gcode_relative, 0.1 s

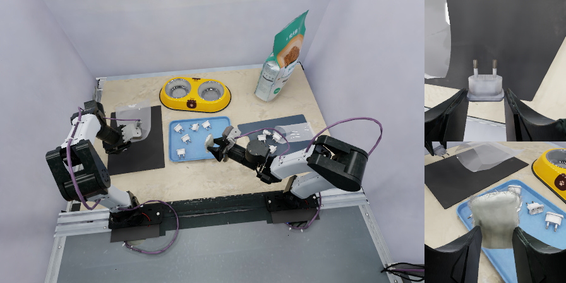R 214 -10 144, 59 80 -2, 81 -59 1, 34. L 275 375 79, 15 -19 -97, -97 -20 -11, 38. Camera -190 12 889, 49 -3 -87, -10 -99 -2

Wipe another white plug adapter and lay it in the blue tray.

T1 G91 G1 X0.0 Y0.0 Z0.0 A0.0 B0.0 C0.0 S0.0
T2 G91 G1 X-2.2 Y-25.7 Z8.3 A-2.6 B-0.1 C-3.7 S0.0
